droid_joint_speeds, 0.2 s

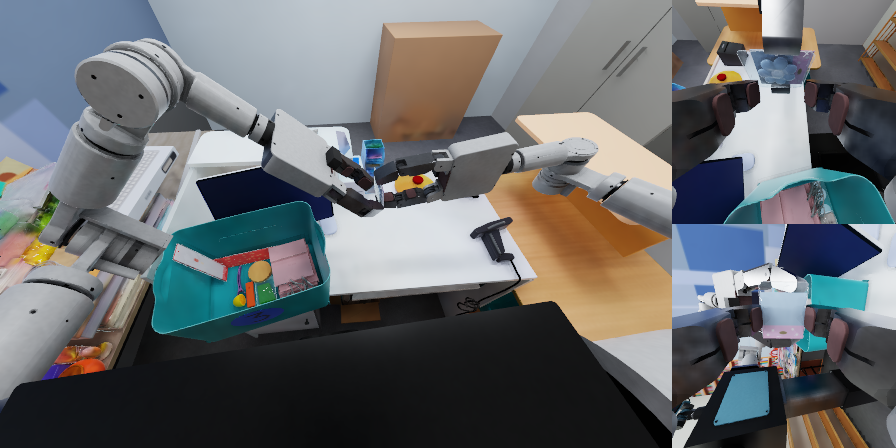R joints -48 18 38 -100 156 63 -3, 424 -168 363, 4 98 -20, -2 -20 -98, 67. L joints 10 93 -39 -88 -84 80 8, 422 -155 341, -4 -76 -65, -100 6 0, 68. Torso joints 274. Base. Head -9 54. Camera 62 -10 751, 58 -8 -81, -14 -99 0

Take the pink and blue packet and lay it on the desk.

[0.00, 0.00, 0.00, 0.00, 0.00, 0.00, 0.00, 0.34, -0.01, 0.00, 0.00, 0.00, 0.00, 0.00, 0.00, 0.34, 0.000, 0.000, 0.000, 0.00, 0.00, 0.00]
